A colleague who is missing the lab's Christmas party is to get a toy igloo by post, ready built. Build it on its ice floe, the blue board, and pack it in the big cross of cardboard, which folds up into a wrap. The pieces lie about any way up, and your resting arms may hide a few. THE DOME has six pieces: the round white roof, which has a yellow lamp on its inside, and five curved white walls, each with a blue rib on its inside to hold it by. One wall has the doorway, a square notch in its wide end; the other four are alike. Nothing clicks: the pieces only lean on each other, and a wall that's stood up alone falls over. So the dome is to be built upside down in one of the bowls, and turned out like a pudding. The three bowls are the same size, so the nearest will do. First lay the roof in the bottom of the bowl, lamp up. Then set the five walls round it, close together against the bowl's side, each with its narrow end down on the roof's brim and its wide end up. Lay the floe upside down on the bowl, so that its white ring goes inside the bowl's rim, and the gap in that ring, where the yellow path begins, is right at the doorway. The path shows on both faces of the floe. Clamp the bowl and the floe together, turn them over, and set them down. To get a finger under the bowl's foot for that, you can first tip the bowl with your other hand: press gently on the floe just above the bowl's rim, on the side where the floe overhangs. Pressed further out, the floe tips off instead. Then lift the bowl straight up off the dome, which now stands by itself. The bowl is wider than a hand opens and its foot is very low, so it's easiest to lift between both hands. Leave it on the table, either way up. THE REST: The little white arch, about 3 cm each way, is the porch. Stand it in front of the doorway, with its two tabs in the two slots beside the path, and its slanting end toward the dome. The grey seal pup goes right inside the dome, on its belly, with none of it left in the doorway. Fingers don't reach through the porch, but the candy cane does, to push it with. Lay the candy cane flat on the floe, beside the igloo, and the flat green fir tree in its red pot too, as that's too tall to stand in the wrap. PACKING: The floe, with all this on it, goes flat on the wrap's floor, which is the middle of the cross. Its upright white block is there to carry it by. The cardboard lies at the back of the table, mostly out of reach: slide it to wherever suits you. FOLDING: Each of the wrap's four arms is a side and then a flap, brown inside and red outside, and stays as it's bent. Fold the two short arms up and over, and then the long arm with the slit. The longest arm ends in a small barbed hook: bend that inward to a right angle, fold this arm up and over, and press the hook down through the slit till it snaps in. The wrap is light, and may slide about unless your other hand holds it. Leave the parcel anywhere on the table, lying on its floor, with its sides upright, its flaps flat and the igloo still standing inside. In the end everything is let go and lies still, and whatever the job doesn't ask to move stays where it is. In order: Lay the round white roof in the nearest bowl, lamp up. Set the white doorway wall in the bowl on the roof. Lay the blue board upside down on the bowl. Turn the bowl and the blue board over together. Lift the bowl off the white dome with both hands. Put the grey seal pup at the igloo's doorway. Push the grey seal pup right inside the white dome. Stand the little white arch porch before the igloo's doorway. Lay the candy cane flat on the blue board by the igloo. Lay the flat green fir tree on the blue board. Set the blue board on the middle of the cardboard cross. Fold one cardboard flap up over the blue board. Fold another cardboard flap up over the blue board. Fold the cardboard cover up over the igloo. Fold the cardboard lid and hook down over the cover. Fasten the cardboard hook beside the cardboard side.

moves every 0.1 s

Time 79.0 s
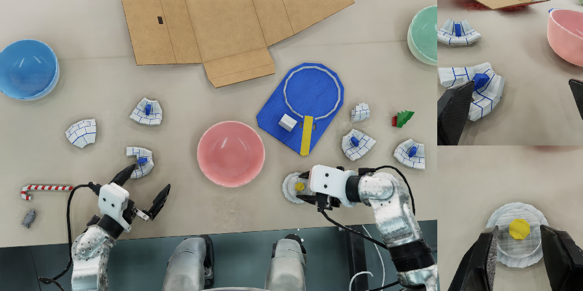C577 R545700275431571512519501598036e587661224 L474694280554524581584482449082e454681199

R498501500
R498501500500499500464
R498501500500499500464
R498501500500499500480
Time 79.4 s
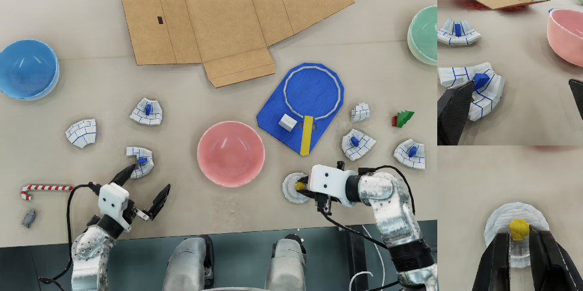C577 R545700275431571512519501598016e587661224 L474694280554524581584482449082e454681199

R498501500500500500486
R498501500500500500486
R498501500500500500486
R498501499
R498501499
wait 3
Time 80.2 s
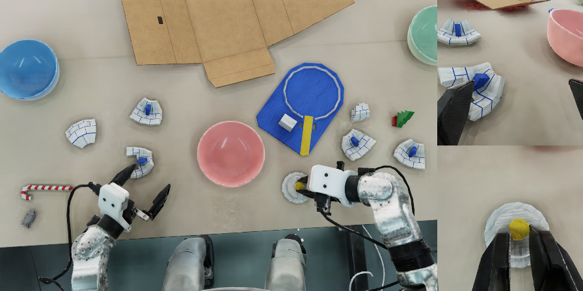C577 R545700275431571513519501598016e587660224 L474694280554524581584482449082e454681199

R499492499
R499484499
R497470503
R492460505500500504490
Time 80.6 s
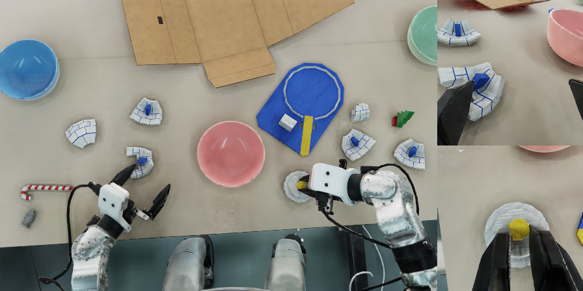C577 R545694275432573513519500598016e587658225 L474694280554524581584482449082e454681199

R482455513500502507490
R474455519500503509490
R467461521499503508490
R464470519498503508490
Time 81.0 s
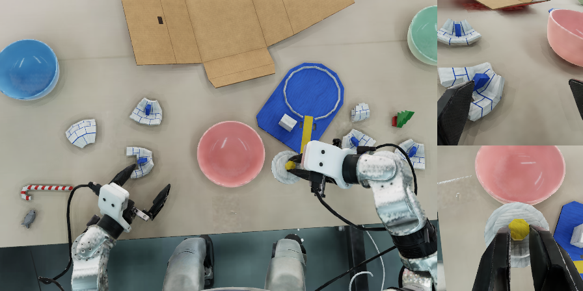C577 R536678283427566517522499598016e586656235 L474694280554524581584482449082e454681199

R459480517496502505490
R457487517496501503490
R455501514496500498490
R456514512496499494490
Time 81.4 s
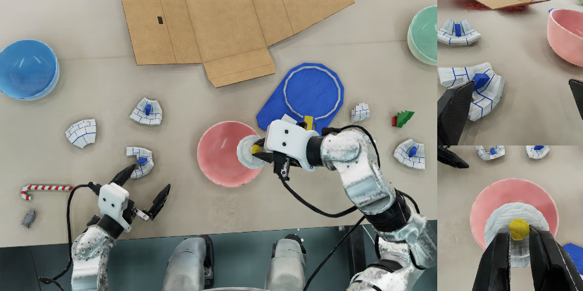C577 R519674288425564515521502598016e578656248 L474694280554524581584482449082e454681199

R466524509497499491490
R477528508499500490490
R490519505500500493490
R496507504501500496490
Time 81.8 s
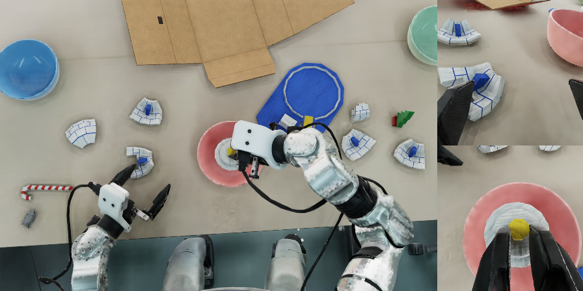C577 R511682289431571512520503598016e571658254 L474694280554524581584482449082e454681199

R499499504
R499497504
R499496503
R498496503
R498496503
R498496503
R498496503
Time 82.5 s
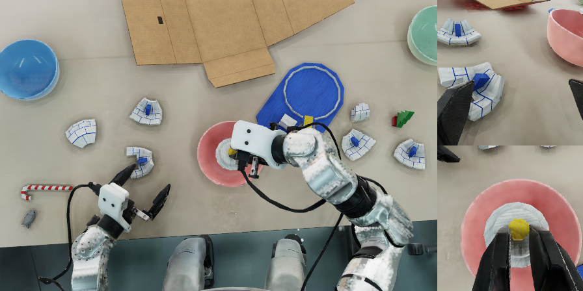C577 R511683289432572512520503598016e571658254 L474694280554524581584482449082e454681199

R498495503
R499497503
R499497502
R499497502
R499497502
R499497502
R499497502
R499497502
R499497502
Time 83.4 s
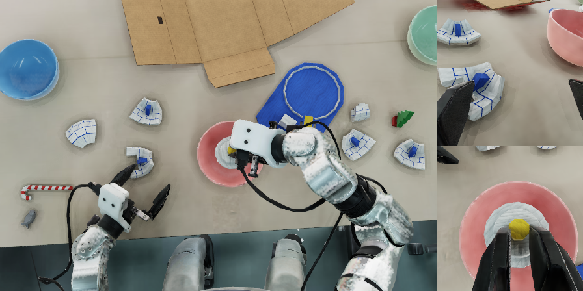C577 R511682290432572513520502598016e570658254 L474694280554524581584482449082e454681199

R499498501
R499498501
R499498501
R499498501
R499498501
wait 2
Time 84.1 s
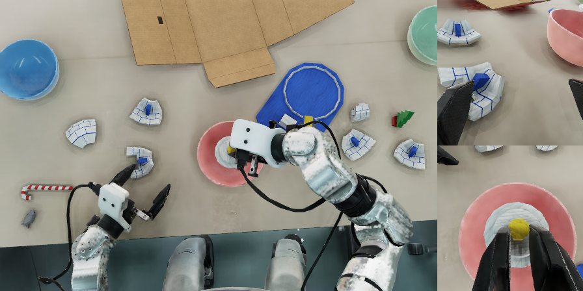C577 R511682290432572513520501598016e570658254 L474694280554524581584482449082e454681199

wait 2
R500508500
R500517501501499500490
R500523500
R500524500
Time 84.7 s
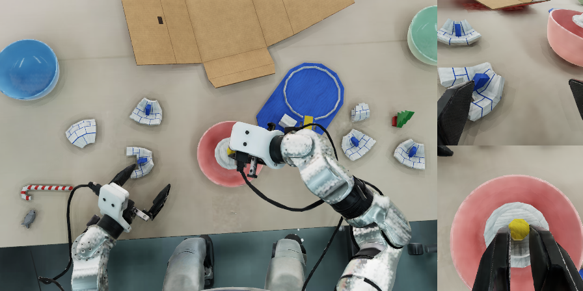C577 R511687290432572513519501598016e570660253 L474694280554524581584482449082e454681199

R500516500
R500514500
R500514500
R500515499
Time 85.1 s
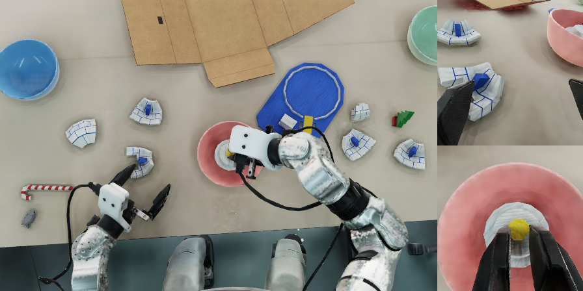C577 R510692291432572513519500598016e570662251 L474694280554524581584482449082e454681199

R500511499
R500509499
R500509499
R500510498
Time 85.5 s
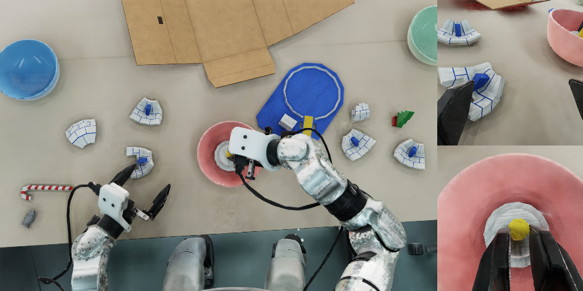C577 R510694291432572514519500598016e570663251 L474694280554524581584482449082e454681199

R500508498
R500508498
R500508498
R500506498
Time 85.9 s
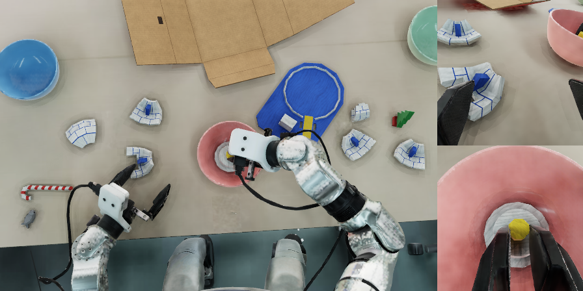C577 R510697291432572514519500598016e570664250 L474694280554524581584482449082e454681199

R500503498
R500502498500500500517
R500502498500500500517
R500502498500500500513
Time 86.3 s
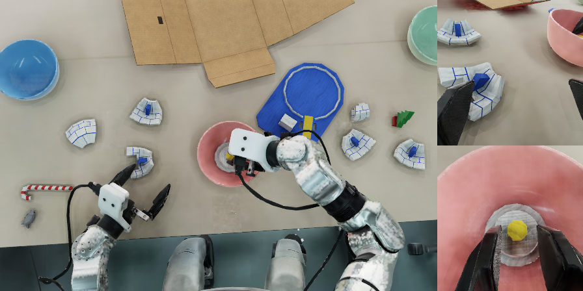C577 R511697291432572514520499598031e570664250 L474694280554524581584482449082e454681199

R500502497
R500502497
R500502497
R499502498
R500502498
R500502497
R500502497
R500502497
R500501498
R500501498
R500501498
R500501498
R500501498
R500501498
R500501498
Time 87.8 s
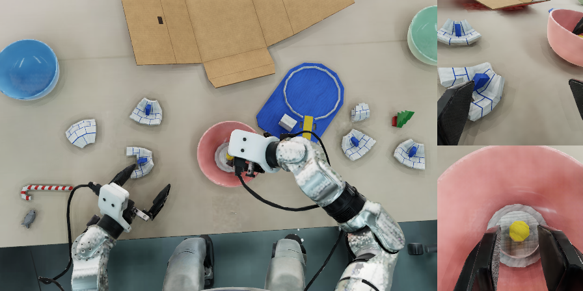C577 R510697291432572514519499598032e570664250 L474694280554524581584482449082e454681199

R500501499
R500501499
R501501499
R501501499
R501501499
R500502499
R501501499
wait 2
R504496498 L485493517501489505500
R508491497 L470486535502477509500
R511480496 L457483542501468511500
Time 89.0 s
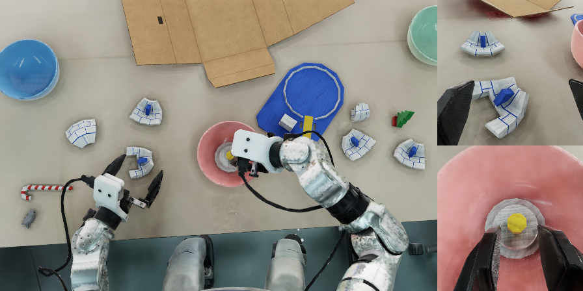C577 R513696291433573515520498598032e571663249 L468690288538525589592488464082e454682203

R512472495 L452488539499465511500
R515468498499502502500 L449495530497464509500
R517466502500504502500 L448500524495463507500
R528470516501514504500 L451507514493463504500
